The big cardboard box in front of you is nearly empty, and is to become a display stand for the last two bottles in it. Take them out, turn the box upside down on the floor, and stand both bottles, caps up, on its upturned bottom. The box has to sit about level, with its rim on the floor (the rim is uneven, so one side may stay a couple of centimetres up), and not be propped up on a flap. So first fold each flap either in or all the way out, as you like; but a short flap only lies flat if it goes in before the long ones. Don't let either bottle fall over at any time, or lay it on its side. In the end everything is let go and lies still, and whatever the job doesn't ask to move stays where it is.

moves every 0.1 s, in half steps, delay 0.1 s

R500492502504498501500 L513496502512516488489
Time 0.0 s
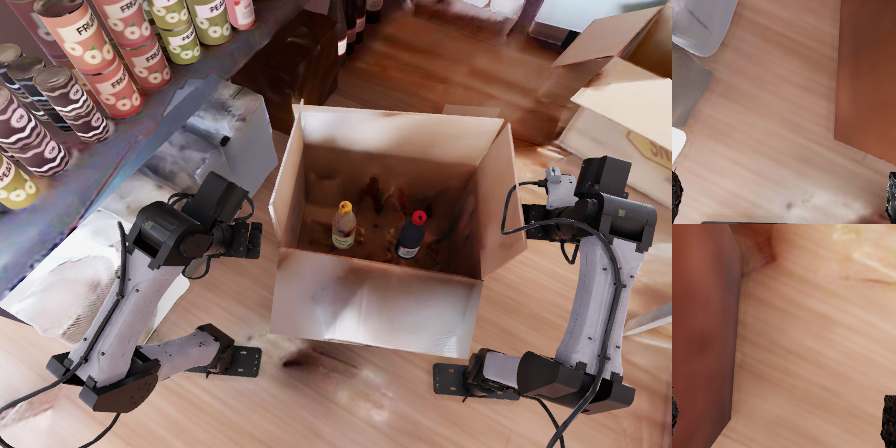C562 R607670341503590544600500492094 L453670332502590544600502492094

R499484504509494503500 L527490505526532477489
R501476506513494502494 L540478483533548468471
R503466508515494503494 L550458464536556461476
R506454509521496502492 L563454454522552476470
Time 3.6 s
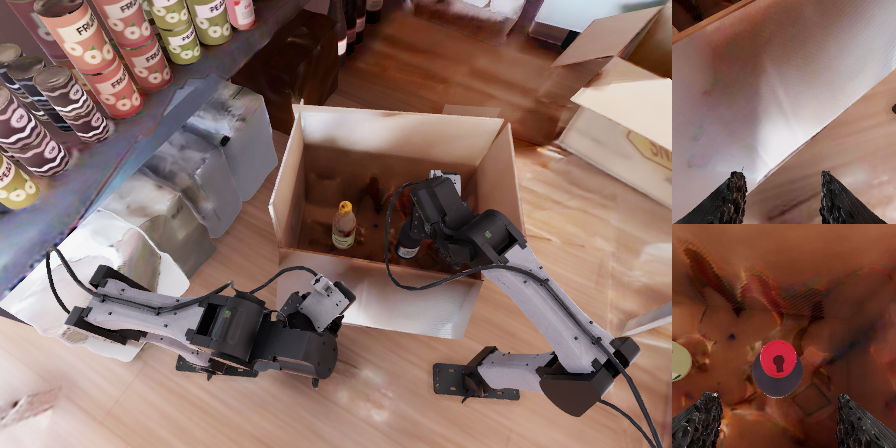C562 R556675350505575566600498495054 L505669296553570549568499427037

R487556508500502510500 L489476508504494499500
R495518507505502505500 L491488506
R505498503506504501500 L491490506
R504486501506504501500 L491490506
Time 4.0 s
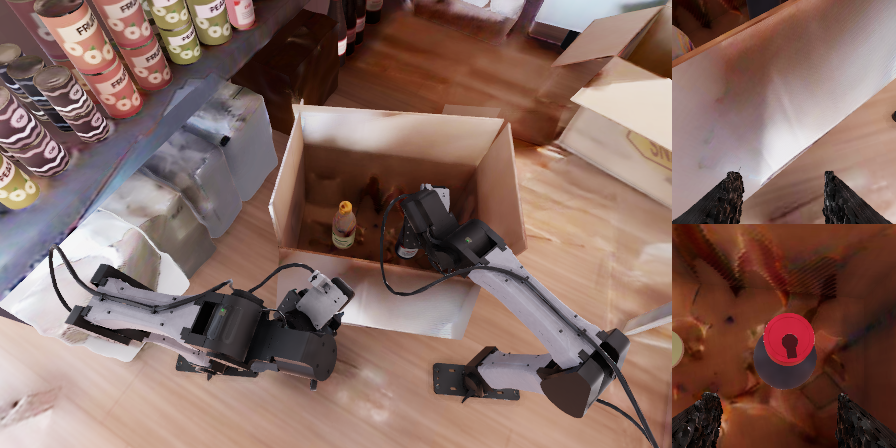C562 R554686350505577563600499494054 L505667296553569550569500428039

R506486501506504501500 L491490506
R506486501506504501500 L491488506
R506486501506504501500 L491490508504496501500
R506486501506504501500 L493488507
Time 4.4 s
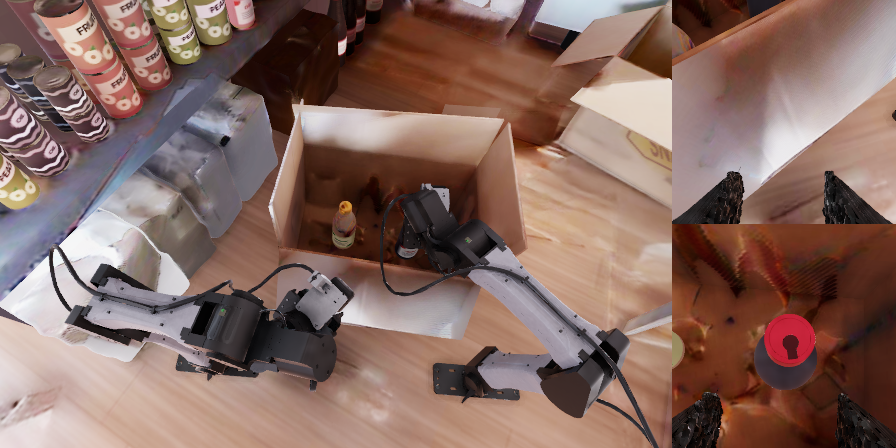C562 R554686350505577563600499494054 L504667296552569550569500428039

R506486501506504501500 L495488507
R506486501506504501500 L495488507504496499500
R506488501506504501500 L495488507504496497500
R504490501 L495488507504496497500
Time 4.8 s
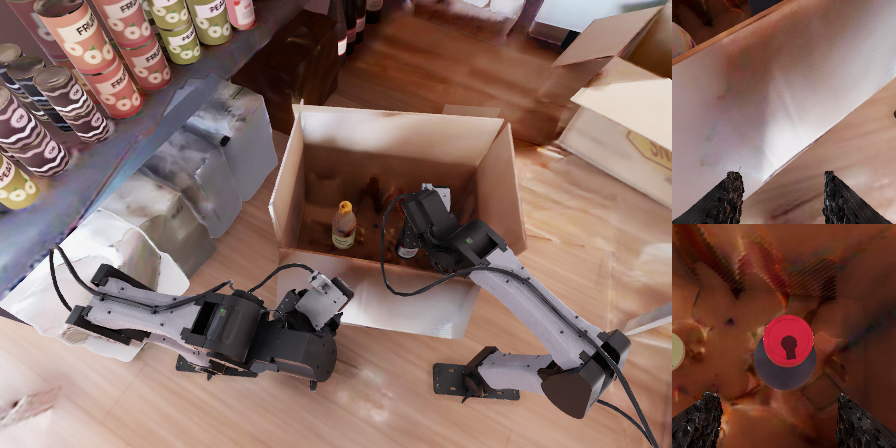C562 R555686350505577564600499494054 L504667296552569550569500428039

R502496502 L495488507504496497500
L495488507504496497500
L495488507504496497500
L495488507
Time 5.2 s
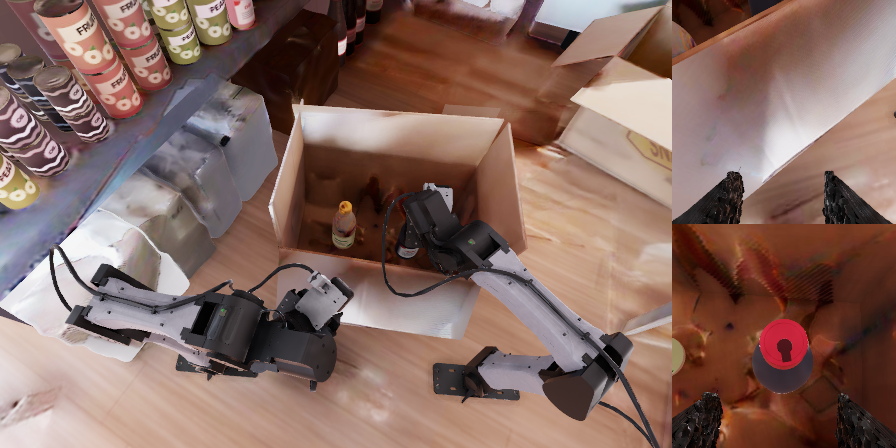C562 R555685350505576565600500493054 L504667296552569550570500428039

L497490507
L497496505
hold
hold
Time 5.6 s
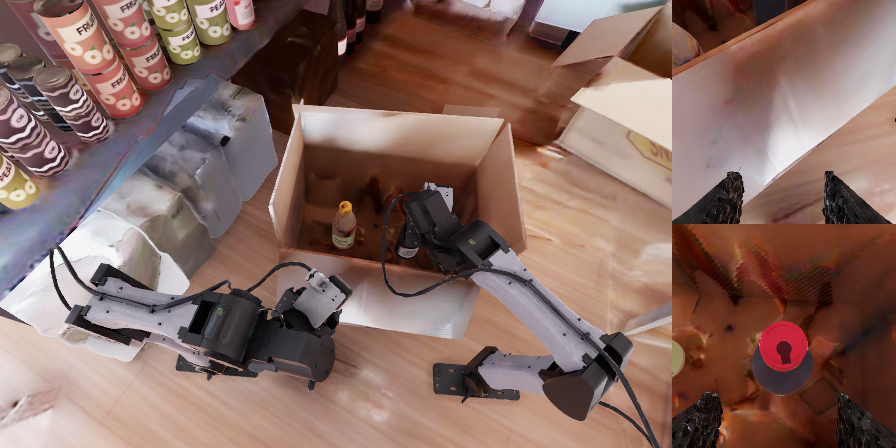C562 R555685350505575566600500492054 L504665297552568552570500429039

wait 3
R491512518503496504500
R484526537505492505500
R487546553503492506500
R491560561501492504500
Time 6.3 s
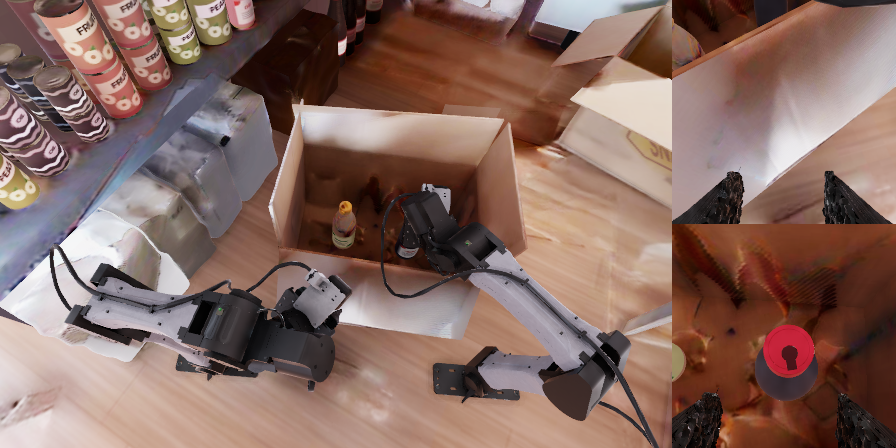C562 R555687352505574567600501493054 L504665297552568552571500429039

R494564558498494502500
R492564548496492501500
R492546536496492501488
R495532527496494501488
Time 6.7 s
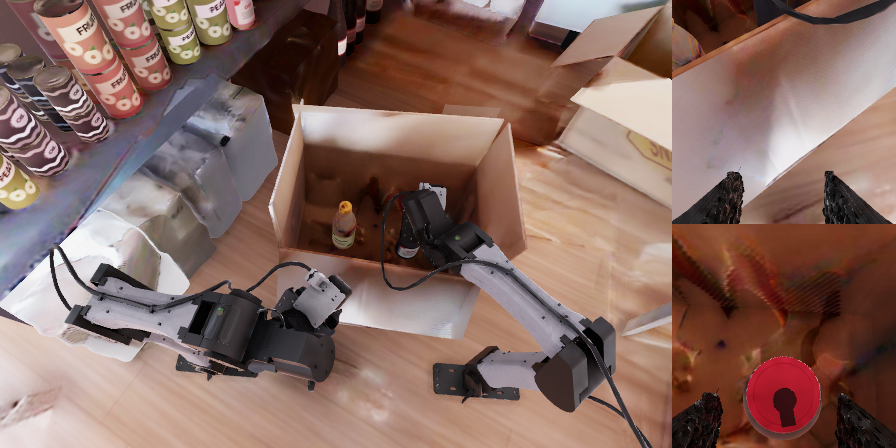C562 R556696359505574567600500492051 L504665297552568552571500429039

R495522517496494501460
R494522511494494499460
R495520505492496499470
R497520505491496497470
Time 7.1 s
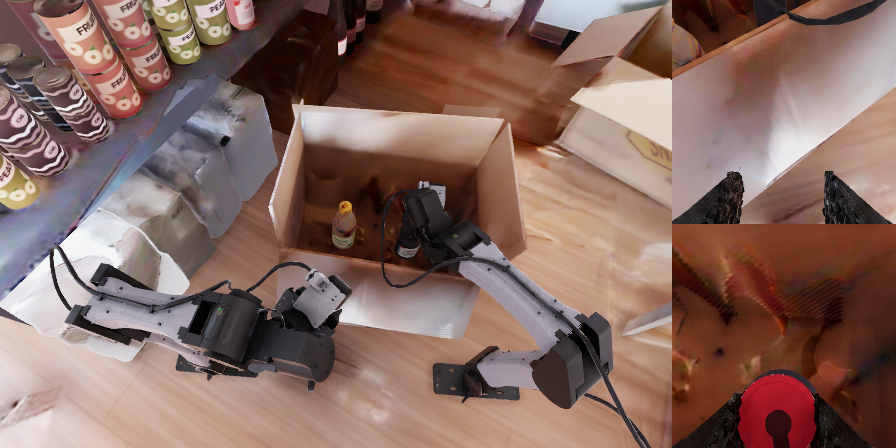C562 R556696361505573568600501491031 L504665297552568552571500429039

R501460506503496495470
R507398507515496493490
R499344494524484496490
R489294486533474502490
R477272463540462509490
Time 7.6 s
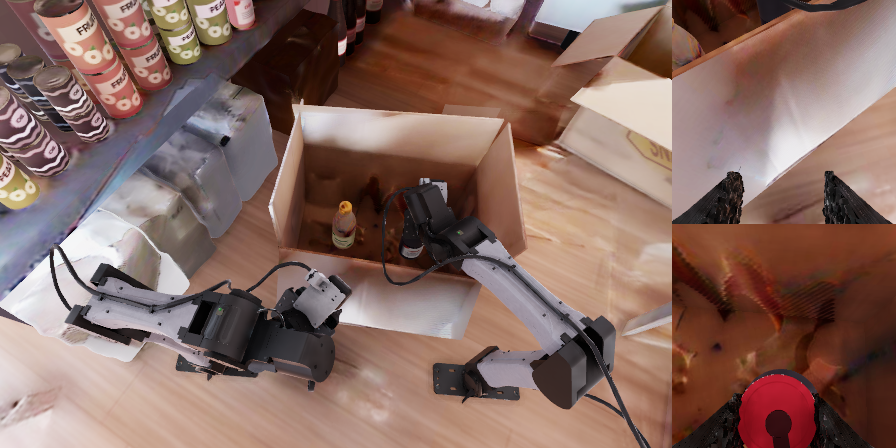C562 R557690359505573568600497495031 L504665297552568552571500429039

R469272443539454511490
R468290424535446512490
R469306416532444508490
R471318406532440508490
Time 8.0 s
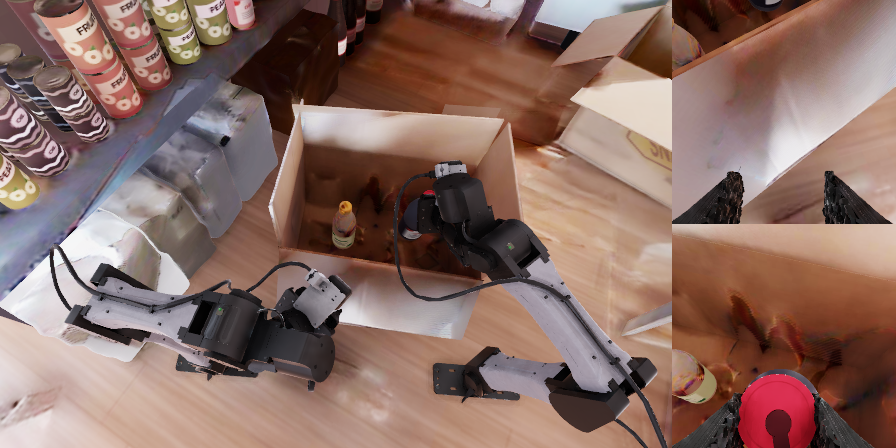C562 R553660351488561578599501514031 L504665297552568552571500429039

R469318398534438510490
R467322386535434514490
R466324378533432516490
R462336367532426519490
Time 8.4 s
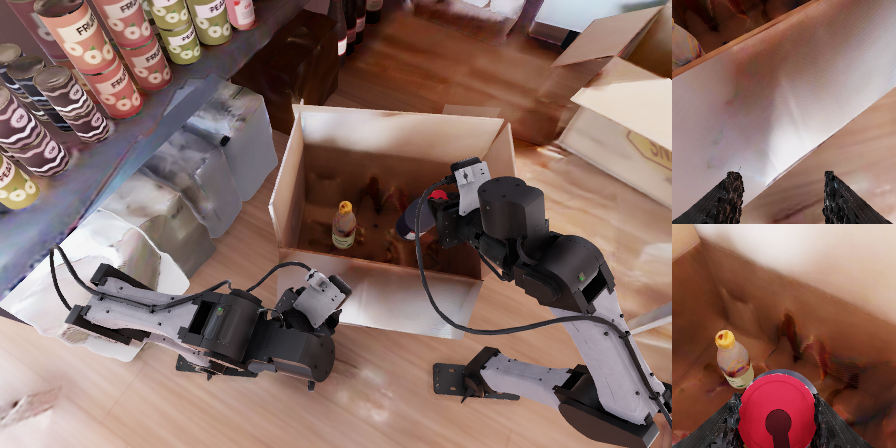C562 R550638336466554577592501540031 L504665297552568552571500429039

R462346358530424521490
R459384351526422520490
R458416345522420520490
R457476374511438516490
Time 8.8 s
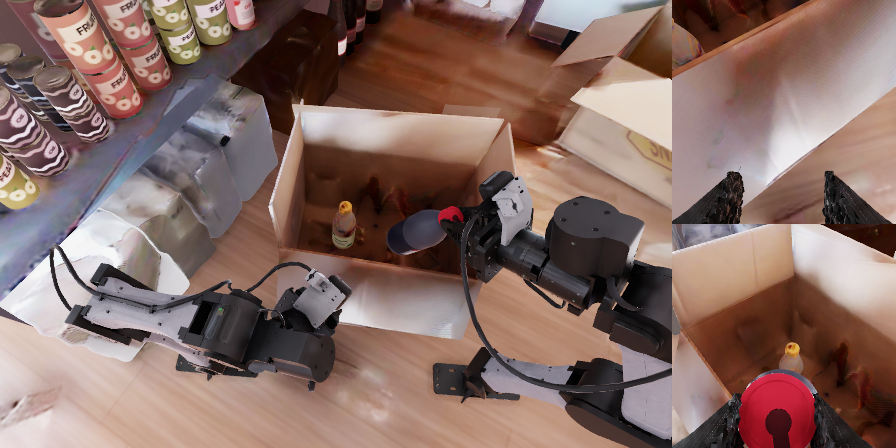C562 R546621315438544565573501569031 L504665297552568552571501429039

R464510401503458518490
R464552425496474513490
R458568449492490514490
R450572460491500516490
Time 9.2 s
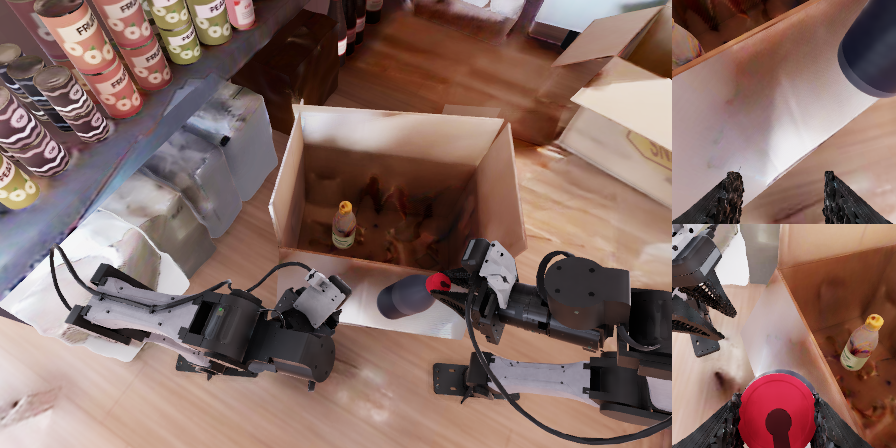C562 R542636294426554540548501588031 L504665297552568552571501429039

R444570461487506519490
R442570460486514523490 L501500516495492505507
R442572458482518524490 L500500535489482508507
R437580453482524524490 L511496573487466508511
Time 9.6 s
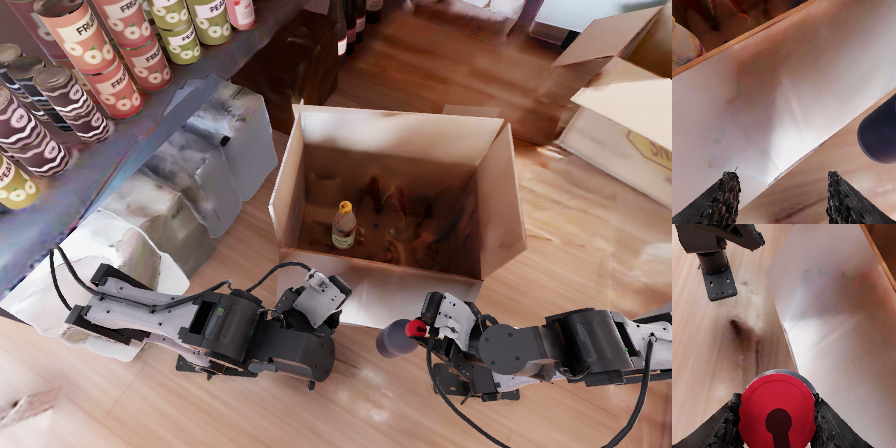C562 R537661283431565532541499591031 L503666298550569553572502430043

R434586449482528522490 L524490599484454503508
R438588448484528521490 L537496625485446497509
R438590448485528521490 L547502638486444490505
R449572463489524520490 L548516644490444488500
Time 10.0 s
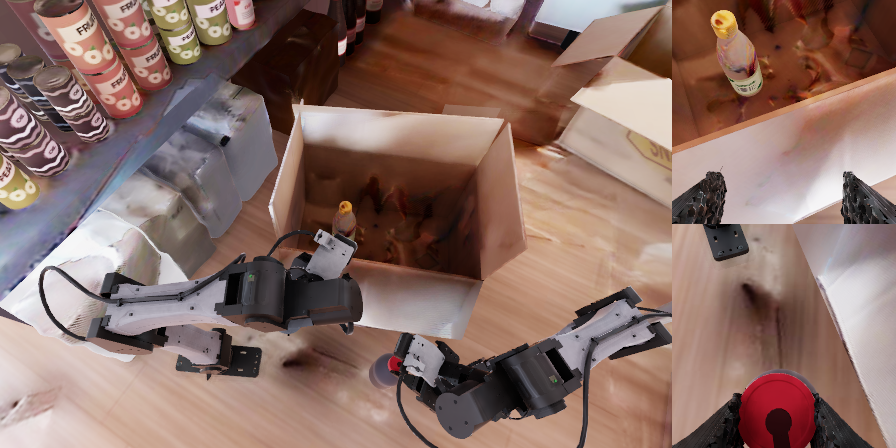C562 R533685273437571531545501589031 L505665316531572562588503453056

R457554473493518519490 L553522647493444483500
R467524488495512517490 L555538645493450481500
R474506492497508515490 L555548645494454479500
R493512495498502500490 L551568625493464481500
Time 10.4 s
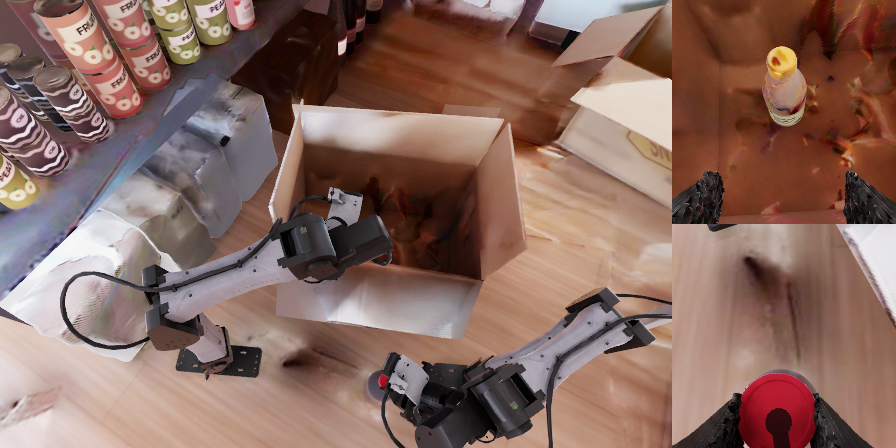C562 R530698269439572533549502587031 L508672340508574567598504483057

R511530492498498486490 L552582606489472482500
R511530496499498486490 L544574573489486484500
R512532498501498486490 L536568550490494488500
R512526498501498486540 L521540529495498493500
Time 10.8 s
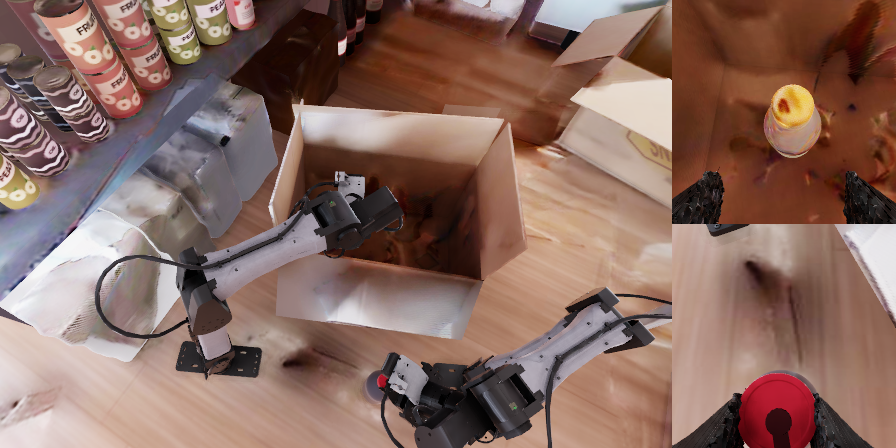C562 R530698268438571533549503587031 L510684355499577564600503498057

R512520498501498486540 L513520518497498496500
R512518498501498486533 L515512514
R509516496499498486500 L515512514
R509514496500498488500 L515512514
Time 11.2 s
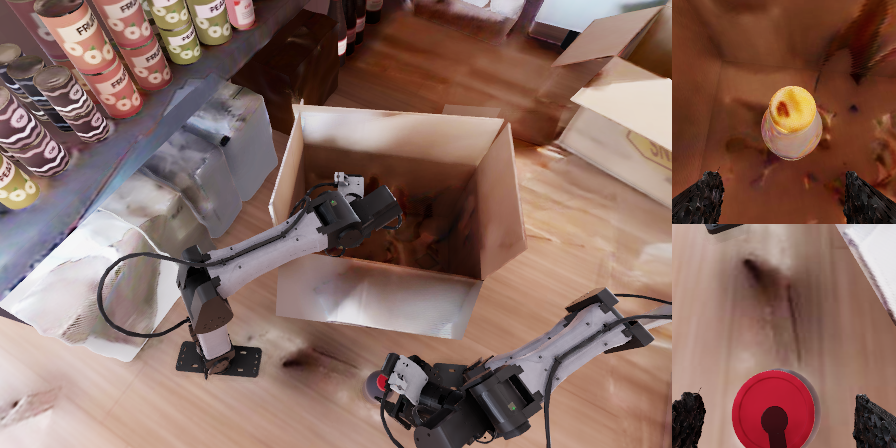C562 R530699269439572533550502587070 L511686356499577563600503499057

R509514496500498488500 L515512514
R510514498500498488500 L513512514
R510514498500498488500 L513508514
R510514498502498487500 L512500510501500494500
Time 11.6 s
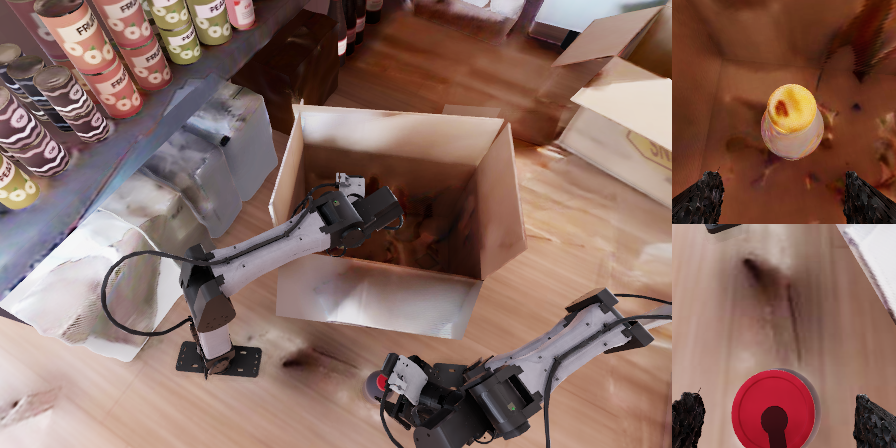C562 R530699269439572533550502587070 L511688357497578563600504499057

R510514498502498487500 L512494508501500492500
R510514498500498488500 L512494508501500494500
R510514498500498488500 L509496506501500494500
R509514496502496487500 L509496506501500494500
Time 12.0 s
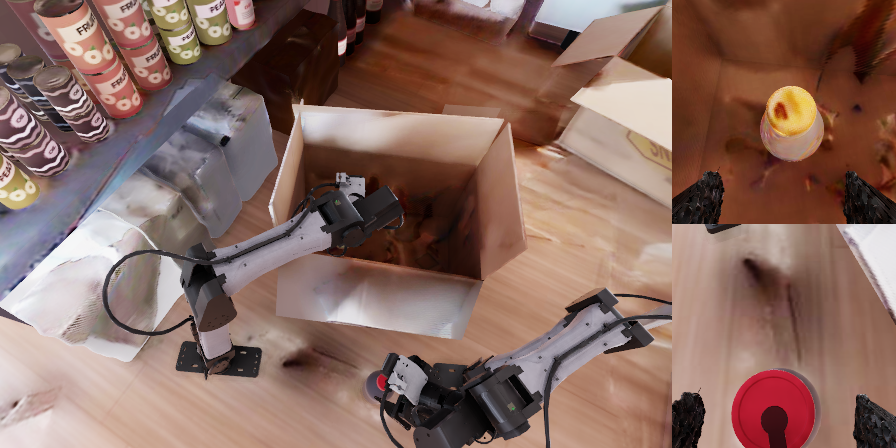C562 R530699269439572533550502587070 L511688357497578563600504499057

R510514498502496487500 L509496506501500494500
R510514498500498488500 L509496506501500494500
R510514498502498487500 L509496506501500494500
R510514498502496487500 L509496506
R510514498500498488500 L507496505
R510514498502498487500 L505498503
